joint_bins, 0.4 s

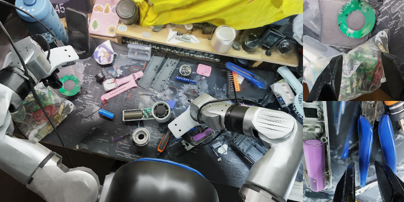R joints -89 -35 113 -2 15 20 43, 245 -71 14, -1 0 -100, 67 74 0, 23. L joints -99 89 -109 9 -36 50 -60, 246 355 121, -1 9 -100, -67 -74 -6, 44. Camera 86 26 737, 26 6 -96, 23 -97 0

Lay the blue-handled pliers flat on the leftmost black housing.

127 127 128 127 128 128 128 72 128 128 128 128 128 128 128 137
